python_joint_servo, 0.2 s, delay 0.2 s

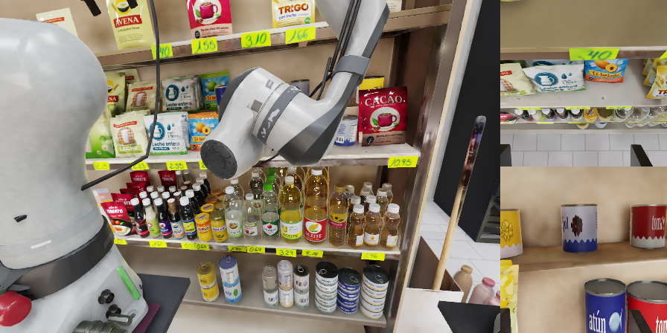R joints -1 44 64 -139 -125 66 147, 457 32 108, 97 -22 -3, -23 -97 -3, 88. L joints 4 -64 5 -147 1 110 7, 324 363 387, 46 -1 -89, -1 -100 0, 88. Camera -195 -13 242, 90 21 -38, 18 -98 -10
right.servo_j([-0.010, 0.770, 1.122, -2.433, -2.174, 1.144, 2.574])
right.gripper.move(0.088)
left.servo_j([0.075, -1.120, 0.090, -2.572, 0.018, 1.926, 0.122])
left.gripper.move(0.088)

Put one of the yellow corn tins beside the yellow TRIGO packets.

right.servo_j([-0.065, 0.686, 1.227, -2.395, -2.156, 1.248, 2.437])
left.servo_j([0.074, -1.113, 0.088, -2.565, 0.014, 1.922, 0.116])
